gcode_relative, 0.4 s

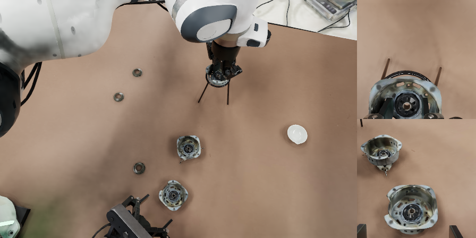R 153 57 68, 65 -38 -65, -50 -87 0, 87. L 585 -24 151, 5 -4 -100, -68 -73 0, 35. Camera 147 1 757, 38 9 -92, 25 -97 0

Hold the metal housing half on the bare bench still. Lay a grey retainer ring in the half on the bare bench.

T1 G91 G1 X0.0 Y0.0 Z0.0 A0.0 B0.0 C0.0 S87.4
T2 G91 G1 X-3.5 Y4.0 Z24.6 A0.0 B0.0 C0.0 S44.0
